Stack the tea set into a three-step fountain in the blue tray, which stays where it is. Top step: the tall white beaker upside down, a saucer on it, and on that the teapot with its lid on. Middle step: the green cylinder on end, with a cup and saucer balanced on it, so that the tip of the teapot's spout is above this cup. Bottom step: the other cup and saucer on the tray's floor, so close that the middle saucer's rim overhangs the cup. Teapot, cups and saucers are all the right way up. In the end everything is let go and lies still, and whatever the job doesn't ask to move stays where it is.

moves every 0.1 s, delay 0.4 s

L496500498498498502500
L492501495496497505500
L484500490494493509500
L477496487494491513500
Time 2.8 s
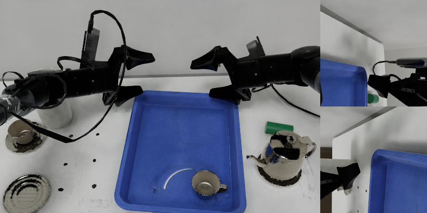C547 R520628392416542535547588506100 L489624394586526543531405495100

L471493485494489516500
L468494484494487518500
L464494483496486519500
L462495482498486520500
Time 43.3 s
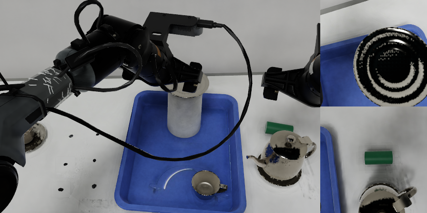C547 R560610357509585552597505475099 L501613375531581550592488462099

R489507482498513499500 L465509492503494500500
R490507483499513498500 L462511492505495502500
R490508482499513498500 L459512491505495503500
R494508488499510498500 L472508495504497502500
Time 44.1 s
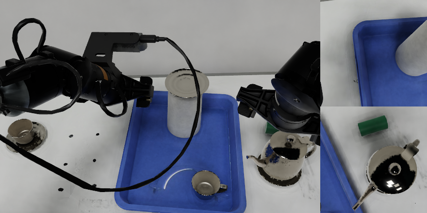C547 R550613345522587544586505449099 L477617369524579557596487476099

R498512492501510495500 L472510494505499504500
R499512492502511494500 L469511493505499503500
R499514492503513494500 L463514490506499504500
R500511494502510495500 L473511493504500503500
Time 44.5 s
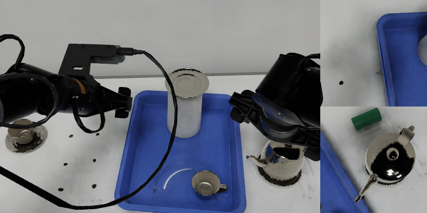C547 R548614342528586543580504440099 L468620366521577560597491478099

R504513498502507495500 L473511493505500503500
R507515501501505495500 L470511492505500503500
R508518502502505494500 L464514490506500503500
R506515502501504495500 L473511493504500503500
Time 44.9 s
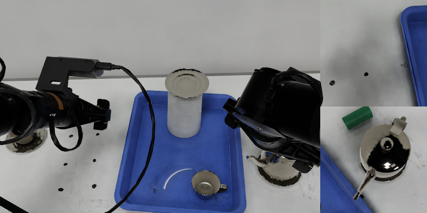C547 R547617340535584542573504431099 L457623364516575564598496480099

R506514503501502497500 L473511493504500502500
R506513504 L471511491505500502500
R506515505 L466514489505501503500
R506512505 L474511492504501502500
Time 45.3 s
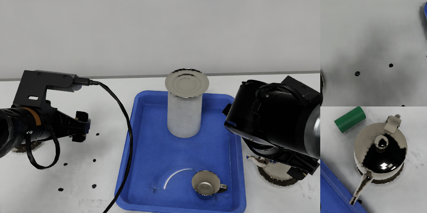C547 R548620340540582541568503427099 L446627361513573567598500482099

R504509503 L475511492504501501500
R503506502 L472513492505500500500
R503506501 L467517490505499499500
R502506501 L476514492504500499500
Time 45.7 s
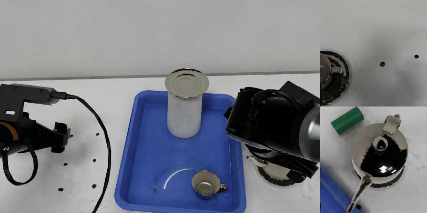C547 R549623341541581542568503427099 L434631358509570571599504483099

R503506501 L478518494504501498500
R502504501 L479520495505502497500
R501503500 L479522495505503497500
R501501500 L486518495503503497500
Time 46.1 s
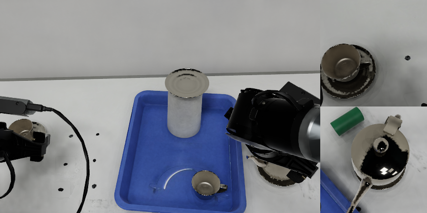C547 R549624341541581542568503427099 L425632357508566575599504486099

L495516501503504497500
L500516505503504497500
L502516507503504497500
L502513508503503497500
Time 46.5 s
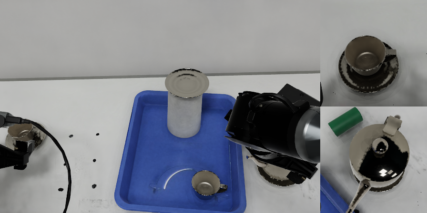C547 R550625341542581541568502427099 L416636356509561579599503486099

L502510508502502498500
L504509507
L505509507
L505509507
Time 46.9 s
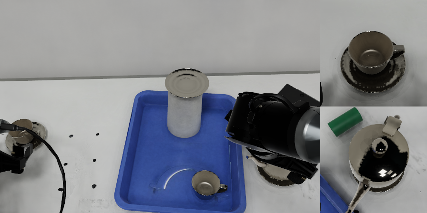C547 R550625341542581541568502427099 L415641357513558580599501484099

L505509506
L506507503
L506506501
L506505500
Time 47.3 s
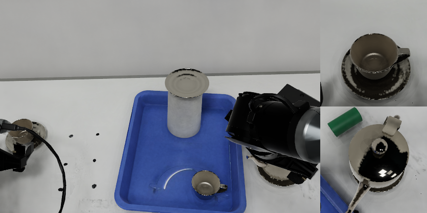C547 R550625341542581541568502427099 L414642360513557581599501483099

L506504500
L506504500
L506504500
L505503500
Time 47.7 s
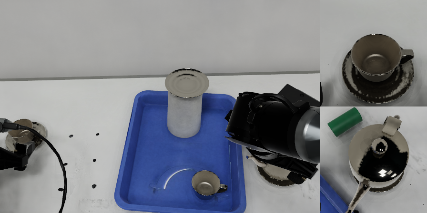C547 R550625341542581541568502427099 L414643361513557581599501483099

L503502500
hold
hold
hold
hold
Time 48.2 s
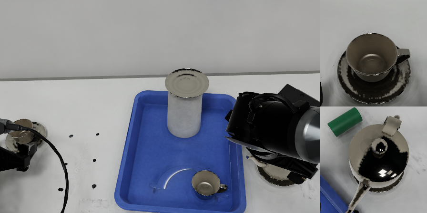C547 R550625341542581541568502427099 L415644361514557581598500482099

R503507503499501499500
R508513505
R513523510
R517530513500501500500
R517532515
R517531515
